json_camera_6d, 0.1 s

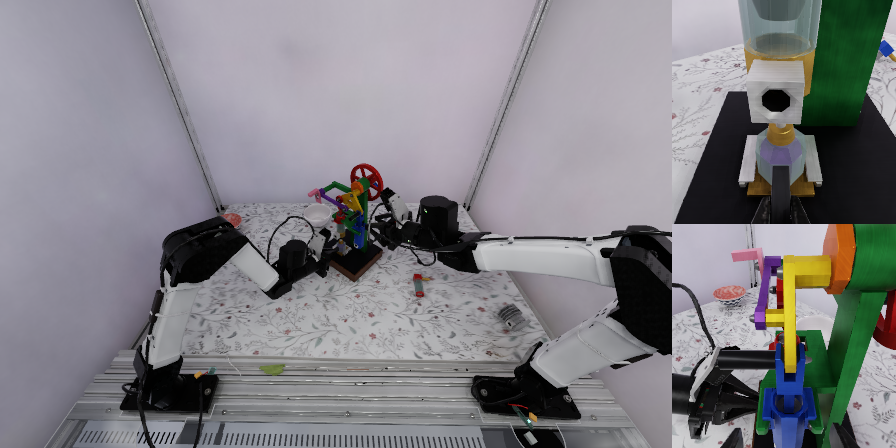R 106 -2 672, -70 -22 68, 68 -48 55, 46. L -13 98 826, 66 -26 71, 73 42 -53, 10. Camera 666, -2 -77 -64
{"right": {"position": [0.106, -0.002, 0.672], "rotation": [-0.204, -0.850, -0.485, 0.684, -0.478, 0.550], "gripper": 0.046}, "left": {"position": [-0.013, 0.098, 0.826], "rotation": [0.163, -0.870, -0.466, 0.735, 0.422, -0.531], "gripper": 0.010}}

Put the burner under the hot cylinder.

{"right": {"position": [0.107, 0.000, 0.672], "rotation": [-0.204, -0.856, -0.476, 0.693, -0.470, 0.547], "gripper": 0.047}, "left": {"position": [-0.010, 0.095, 0.828], "rotation": [0.161, -0.870, -0.467, 0.733, 0.422, -0.534], "gripper": 0.000}}
